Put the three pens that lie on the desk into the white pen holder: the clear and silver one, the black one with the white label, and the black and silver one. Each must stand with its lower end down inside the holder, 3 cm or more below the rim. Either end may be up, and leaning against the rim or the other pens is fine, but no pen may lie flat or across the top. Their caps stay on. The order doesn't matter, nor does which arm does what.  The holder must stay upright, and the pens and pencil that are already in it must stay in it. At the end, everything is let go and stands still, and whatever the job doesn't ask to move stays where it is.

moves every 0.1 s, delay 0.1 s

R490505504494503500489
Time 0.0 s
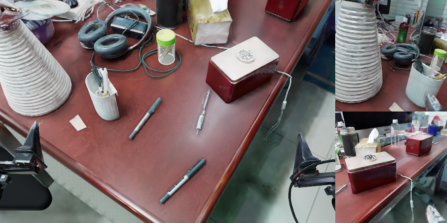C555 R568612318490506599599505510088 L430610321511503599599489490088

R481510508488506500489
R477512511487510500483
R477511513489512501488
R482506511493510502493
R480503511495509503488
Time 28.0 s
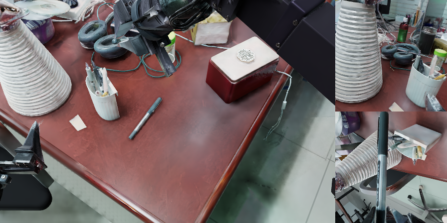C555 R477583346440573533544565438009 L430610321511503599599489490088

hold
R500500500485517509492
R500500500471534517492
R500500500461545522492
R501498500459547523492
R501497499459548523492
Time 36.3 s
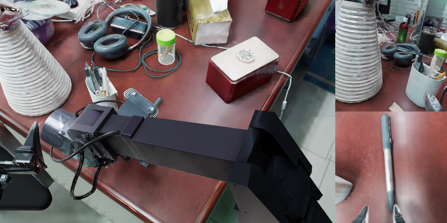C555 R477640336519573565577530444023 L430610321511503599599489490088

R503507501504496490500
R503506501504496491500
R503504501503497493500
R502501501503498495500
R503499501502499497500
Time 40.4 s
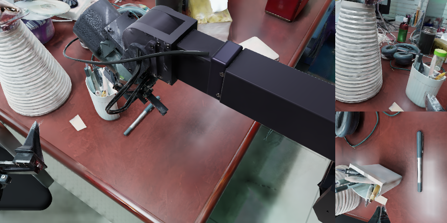C555 R478610342485584552570546445000 L430610321511503599599489490088

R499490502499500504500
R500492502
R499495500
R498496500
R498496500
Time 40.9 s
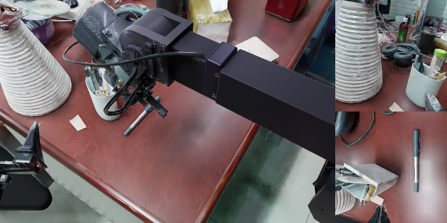C555 R479608343483584552568548445000 L430610321511503599599489490088

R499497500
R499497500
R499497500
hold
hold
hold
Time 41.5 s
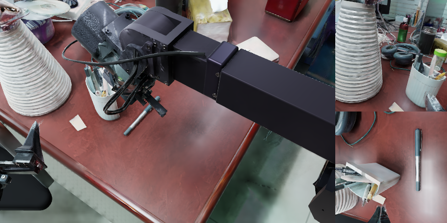C555 R478608343482584552568548445000 L430610321511503599599489490088

R514499499501500500514 L508506503495504503488
R528498497501500500509 L516511506490508507488
R537496497500499500517 L522512507490510508481
R539496498500499500510 L523509508492509507487
R537499497500499500507 L522509508493507507493
R537500496500499499514 L521509509494506507487
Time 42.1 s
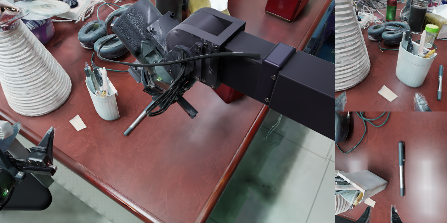C555 R496605340482583552567550444021 L441619324523524594597496477063

R536499496500499499513 L522510510494506506488
R537499496500499499508 L523510511494506506493
R524500498 L515503508498504504500
R523501498500499499511 L518506509497505504488
R528502497500499499510 L524512511494506505488
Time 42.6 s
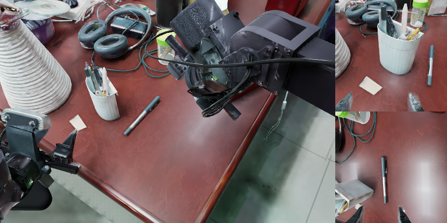C555 R509604338481583552567550445036 L449624328529536589595501469049

R530501497500499499506 L525513511494506505493
R526500498500499499508 L525512511494506506487
R523501497499498499508 L528513513493507506487
R520502497499498499505 L525513511494507506492
R516503498 L522513510494507505500
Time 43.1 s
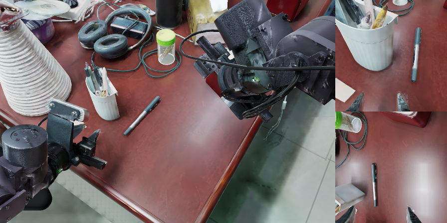C555 R522602337481582553566551445048 L461633332534551579590505457030

R511504498 L520512509494507505500
R508504498 L519511507494506504500
R506504499 L515510504494505504500
R504505499 L512509503494505504500
R502505499 L509508503495505504500
